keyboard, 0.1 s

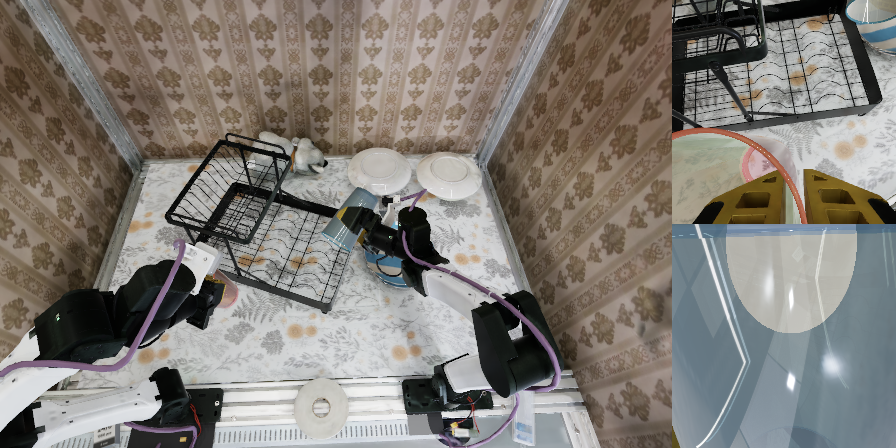R 37 732 496, -79 23 57, 36 92 13, 77. L -214 625 285, 31 69 66, 90 1 -43, 8. Camera 924, 1 83 56, 100 -1 0

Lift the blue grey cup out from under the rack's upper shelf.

R> d5 r1 k2 e2 j1 x41 L> d13 r5 w3 k1 x8
